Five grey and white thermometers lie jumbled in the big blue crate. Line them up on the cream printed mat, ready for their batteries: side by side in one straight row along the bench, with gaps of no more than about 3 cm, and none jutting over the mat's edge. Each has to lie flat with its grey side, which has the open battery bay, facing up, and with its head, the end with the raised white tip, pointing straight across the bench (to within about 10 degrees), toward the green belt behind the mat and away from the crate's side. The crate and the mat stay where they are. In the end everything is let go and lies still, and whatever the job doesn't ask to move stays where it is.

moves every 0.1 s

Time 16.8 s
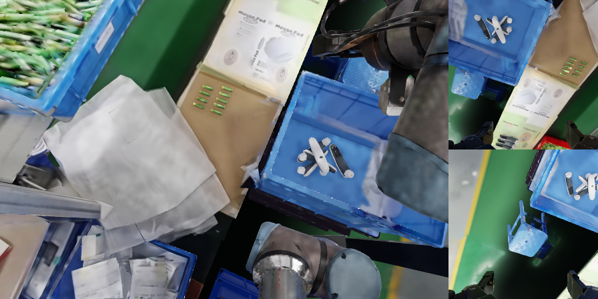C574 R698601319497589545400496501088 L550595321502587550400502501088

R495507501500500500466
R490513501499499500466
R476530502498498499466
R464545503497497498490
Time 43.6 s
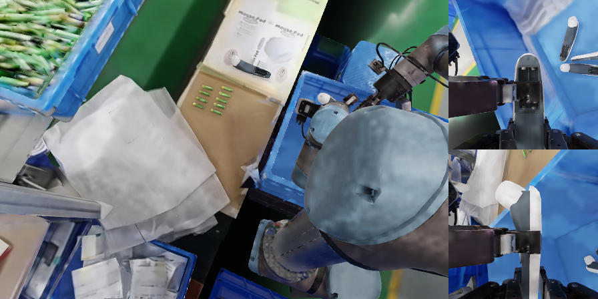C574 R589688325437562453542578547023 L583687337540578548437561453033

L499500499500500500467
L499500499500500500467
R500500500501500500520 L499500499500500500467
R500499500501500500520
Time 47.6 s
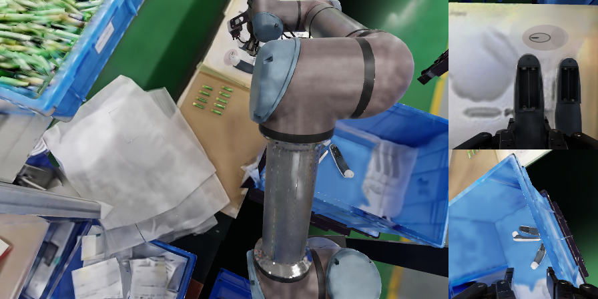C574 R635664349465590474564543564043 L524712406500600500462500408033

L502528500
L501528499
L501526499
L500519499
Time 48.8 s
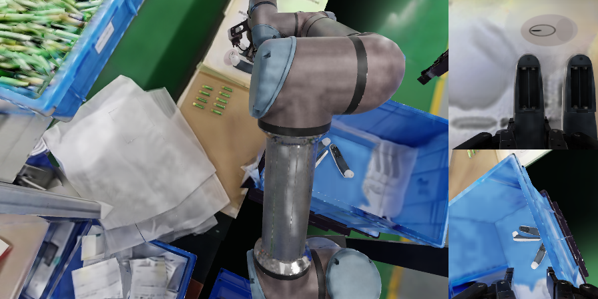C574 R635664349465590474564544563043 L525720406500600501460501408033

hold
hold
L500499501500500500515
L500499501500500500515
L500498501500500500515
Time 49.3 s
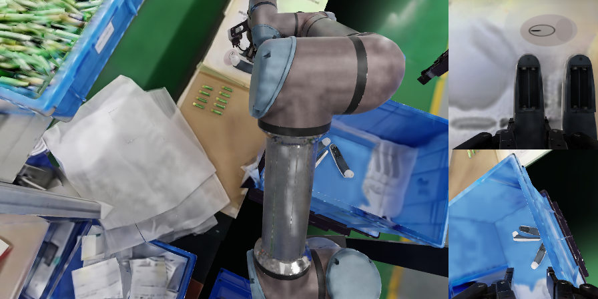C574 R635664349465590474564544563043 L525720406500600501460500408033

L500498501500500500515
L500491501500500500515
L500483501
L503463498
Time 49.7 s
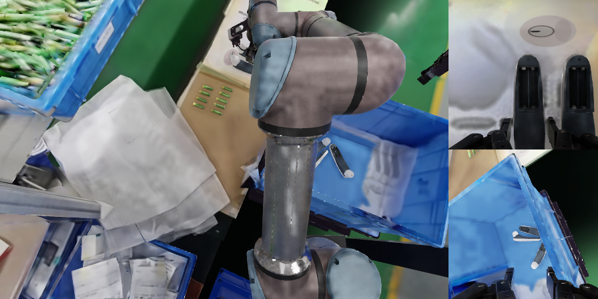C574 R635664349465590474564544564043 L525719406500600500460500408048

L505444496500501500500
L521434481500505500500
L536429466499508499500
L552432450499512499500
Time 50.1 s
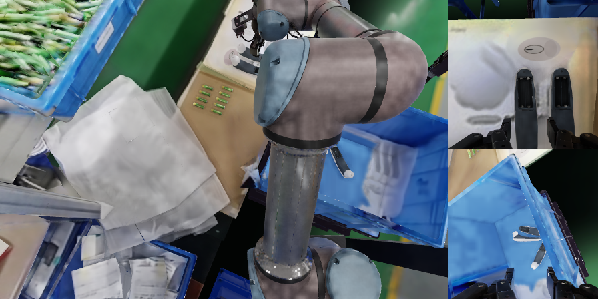C574 R635664349465590474564543564043 L529705403500600500457500410048

L563436440498514499500
L570443433498516498500
L574449428498518498500
L577456425498519498500
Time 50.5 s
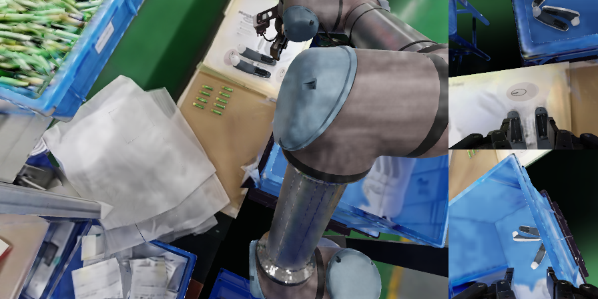C574 R635664349465590474564543564043 L546690388501600498446499416048

L579462423498520498500
L581471421498522497500
L582479420498523497500
L582494419497524497500
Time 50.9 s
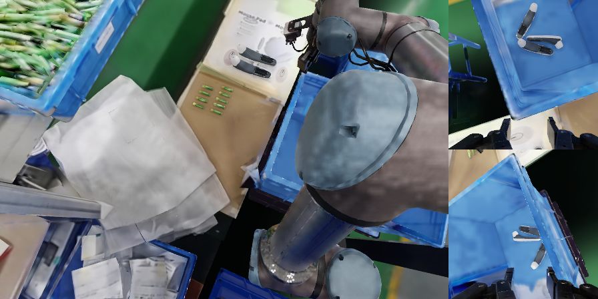C574 R635664349465590474564543564043 L565682369502600496432499427048

L581506420497525497500
L578525423498523497500
L575540426498522497500
L569557432499519497500
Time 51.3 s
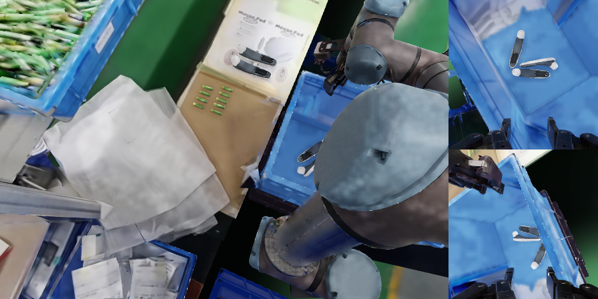C574 R635664349465590474564543564043 L585687351504600494419499442048

L564569436499517497500
L557580442499514497500
L552588446499512498500
L547594451499510498500
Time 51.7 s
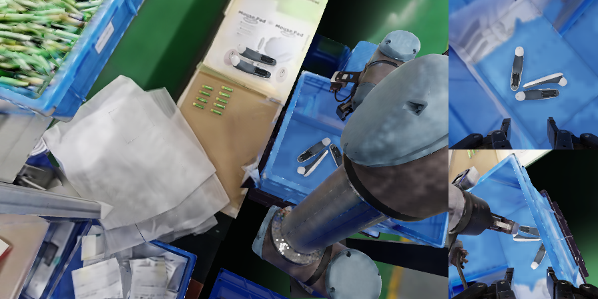C574 R635664349465590474564543564043 L600705338505600492412501453048

L544597454499509498500
L542599456499509499500
L541601458499508499500
L539601459499508499500
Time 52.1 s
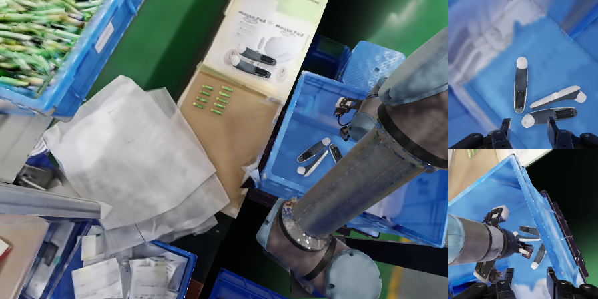C574 R635664349465590474564543564043 L611729327506599491409502460048

L537600461499507499500
L529593467499505499500
L521585473500504499500
L514568482
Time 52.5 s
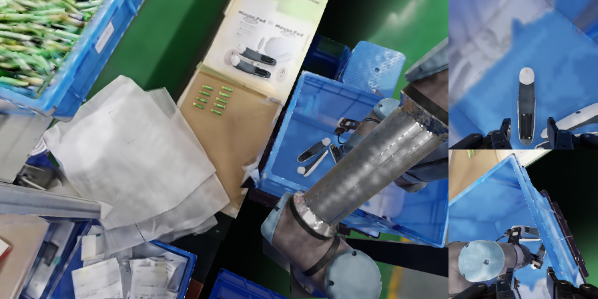C574 R635664349465590474564543564043 L619752320506599490407502464048

L508554488
L505535493
L502521496
L501511497
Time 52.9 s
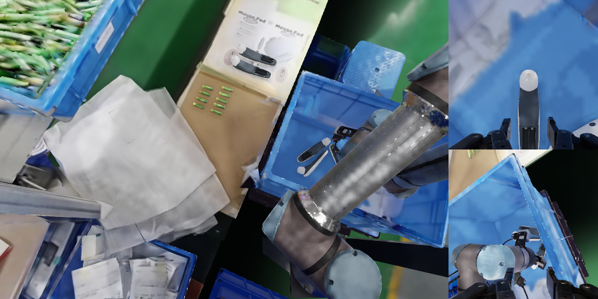C574 R635664349465590474564543564043 L620762317506599491406503465048

L501506498
L500503499
hold
hold
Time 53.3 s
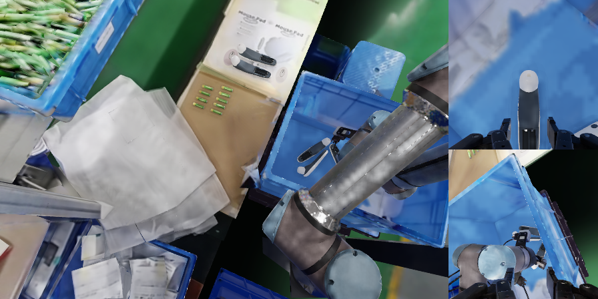C574 R635664349465590474564543564043 L620763317506599491406503465048

hold
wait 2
L500506499499500501509
L499512498498499502509
L500521497498499502509
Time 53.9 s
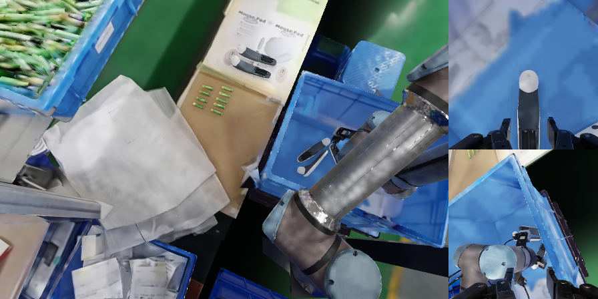C574 R635664349465590474564543564043 L620764317506599490406502465050

L500529496498499502509
L501530496498500502505
L501530497
L501528497
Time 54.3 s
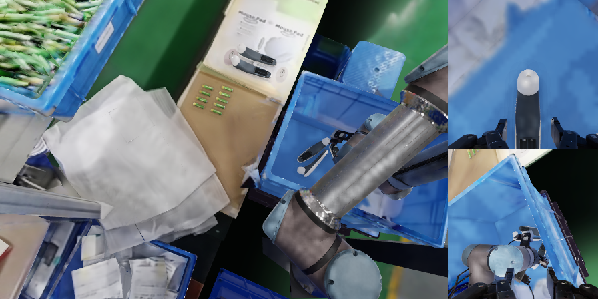C574 R635664349465590474564543564043 L620771316504599488407500464057

L501527497
L501525497
L501523497
L501516498
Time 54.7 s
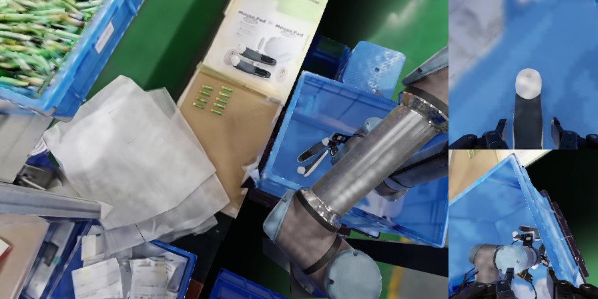C574 R635664349465590474564543564043 L620777315504599488406500465057

L501511499
L501506499
L501503500
hold
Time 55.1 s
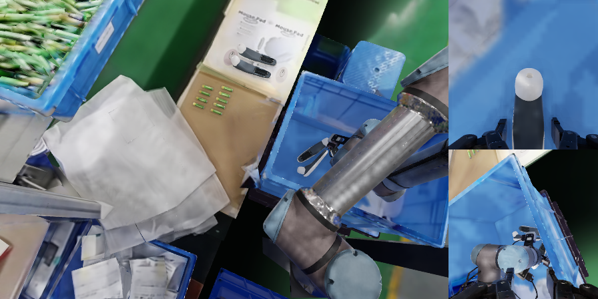C574 R635664349465590474564543564043 L620779315504599488406500465057

hold
hold
hold
L500500500500500500460
L500500499500500500460
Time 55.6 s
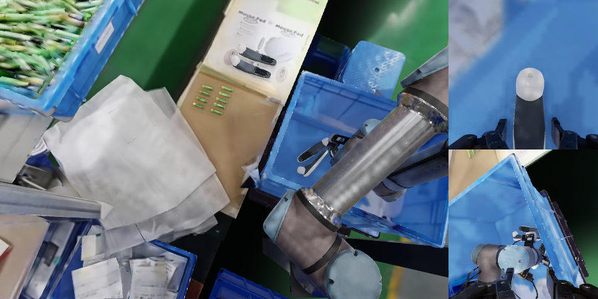C574 R635664349465590474564543564043 L621779315504599488406500465057

L500500499500500500460
hold
L500500499500500500460
L499501499500500500467
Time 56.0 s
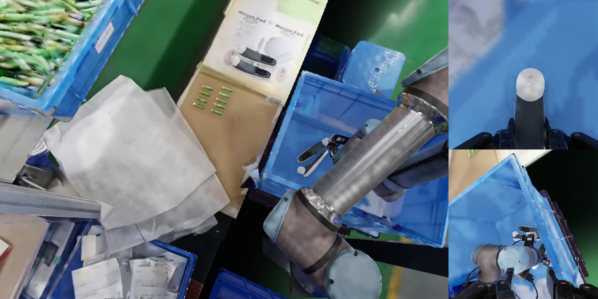C574 R635664349465590474564543564043 L621779315504599488406500465033

L499492499500500500467
L499484500500500500467
L499465501
L501448502
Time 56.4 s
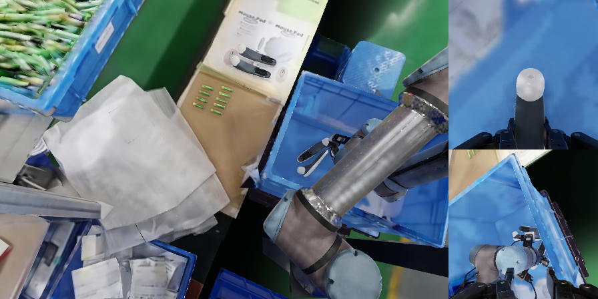C574 R635664349465590474564543564043 L620776315504599488406499465033

L500437502
L500432502
L500440501
L500450501
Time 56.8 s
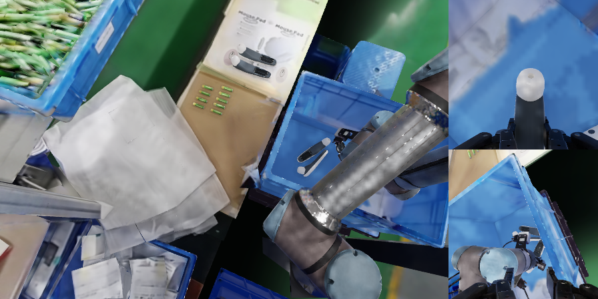C574 R635664349465590474564543564043 L621761315504599488406499465033

L500466501
L500479501
L500488501
L500494501
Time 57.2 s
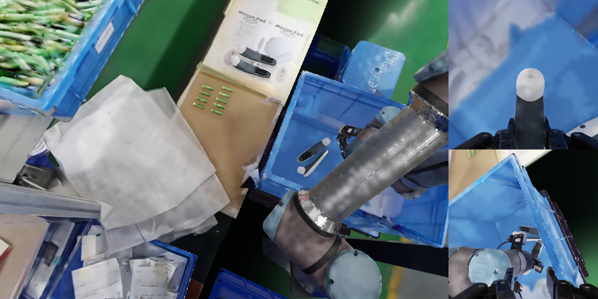C574 R635664349465590474564543564043 L620755315504599488406500465033

L500497501
hold
hold
hold
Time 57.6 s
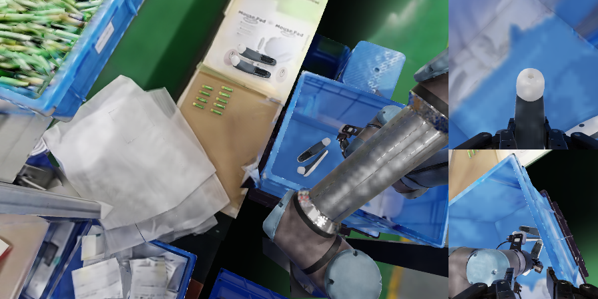C574 R635664349465590474564543564043 L620754315504599488406500465033

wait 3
L498494501500502500490
L495485502501505500490
L488465504501512500490
L482446506502518499490
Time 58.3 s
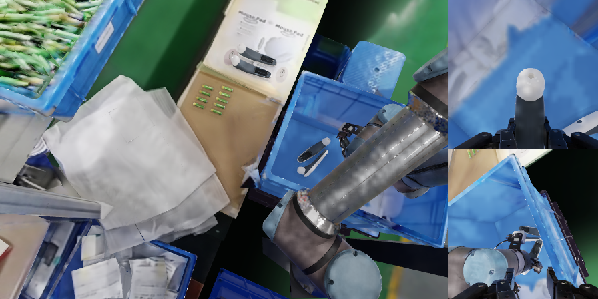C574 R635664349465590474564543564043 L619751316504599489405500469033

L475425509503526499490
L469410510503531499490
L465400512503535499490
L462394513503537499490
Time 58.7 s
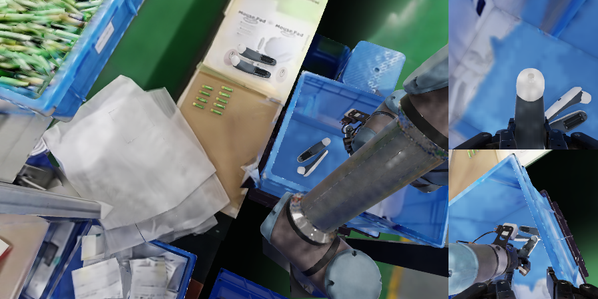C574 R635664349465590474564543564043 L613731319502599490400501493033

L458394517503540499490
L455394521503541500490
L450400532503544500490
L446404541503545500490
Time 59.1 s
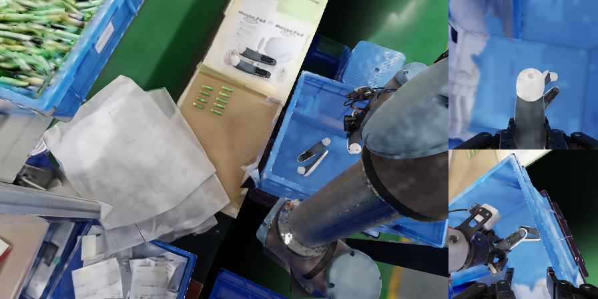C574 R635664349465590474564543564043 L603706324499600492404502527033

L441415553503547500490
L438424562503547501490
L435439573502547501490
L434451580502546502490
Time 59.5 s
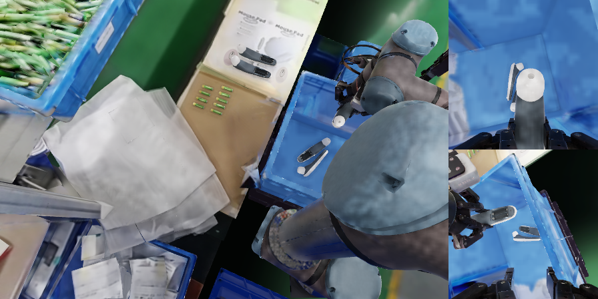C574 R635664349465590474564543564043 L588688339497600496421500562033

L434466587501544502490
L434478591501543502490
L434487595501541502490
L434493597500540502490
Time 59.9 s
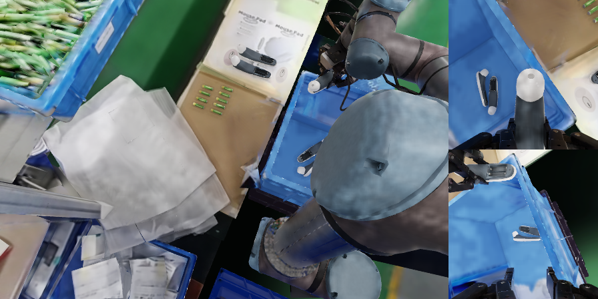C574 R635664349465590474564543564043 L573682360494600498449498586033

L434500597500540503490
L434504597500540503490
L434510596499540503490
L434515595499541504490
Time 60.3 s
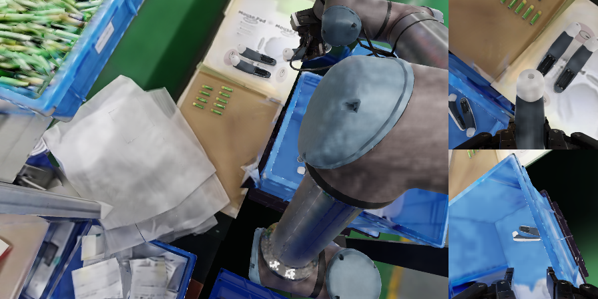C574 R635664349465590474564543564043 L557682384492600501480498598033

L434524593499541504490
L434531591499541504490
L436542585499541504490
L438550580498540504490
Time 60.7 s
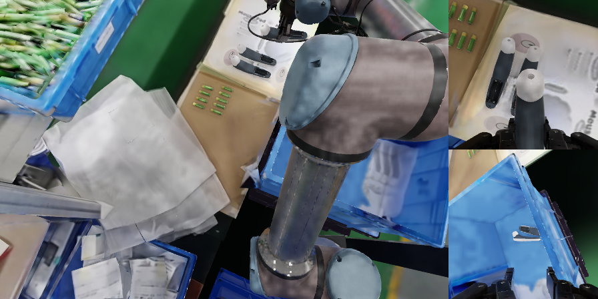C574 R635664349465590474564543564043 L541690406489599503514498599033

L451558561499532504490
L463563544499524503490
L477556526499515502490
L487547514499508501490
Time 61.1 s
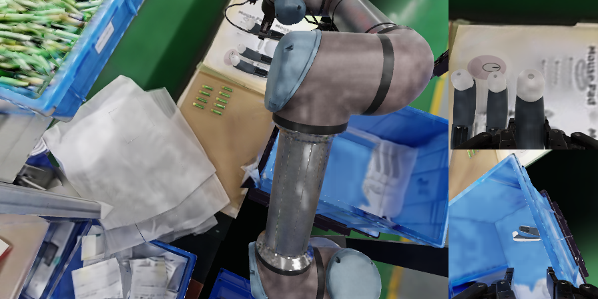C574 R635664349465590474564543564043 L531704418488599505536500593033

L493532507500504501490
L497519503
L498510502
L499504501
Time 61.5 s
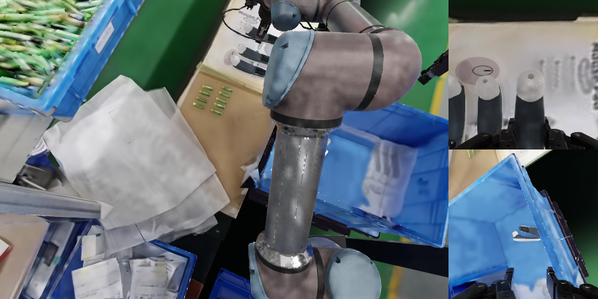C574 R635664349465590474564543564043 L530710420487599505538500592033

L500502500
L500501499
hold
hold
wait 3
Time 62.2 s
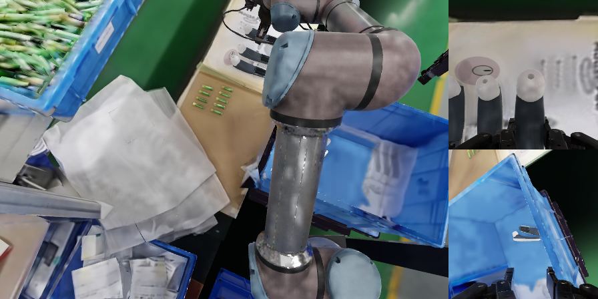C574 R635664349465590474564543564043 L530711419487599505538500592033

L500504501
L500511501
L500519501
L499527501
L500528500
L500526500
